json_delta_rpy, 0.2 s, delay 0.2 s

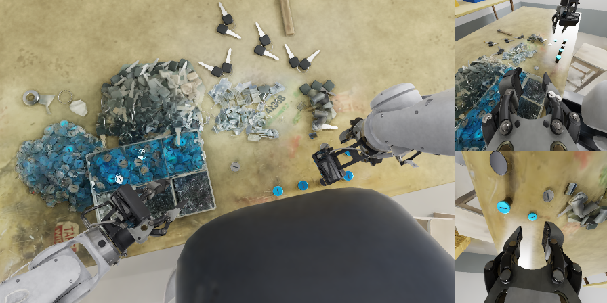R 294 -276 53, -1 0 -100, 97 26 0, 41. L 257 119 136, 47 -85 -25, -88 -48 0, 38. Camera 187 30 920, 17 -3 -99, -18 -98 0

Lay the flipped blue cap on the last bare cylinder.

{"right": {"position": {"x": 0.1, "y": -0.2, "z": -10.7}}, "left": {"grip": 0.32}}
